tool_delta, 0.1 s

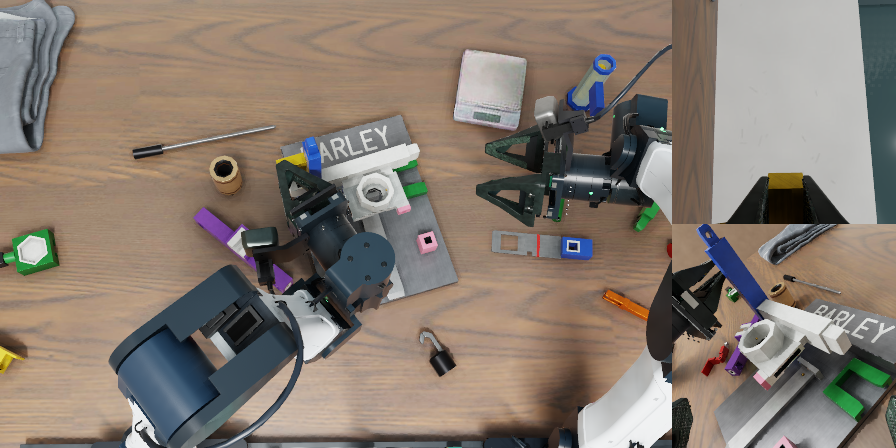R 197 766 339, -95 22 20, 29 48 83, 91. L -63 747 326, -55 0 83, 1 -100 1, 15. Camera 925, 0 95 33, 100 0 0

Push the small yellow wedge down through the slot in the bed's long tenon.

R500500500500500500501 L499510497500500497485
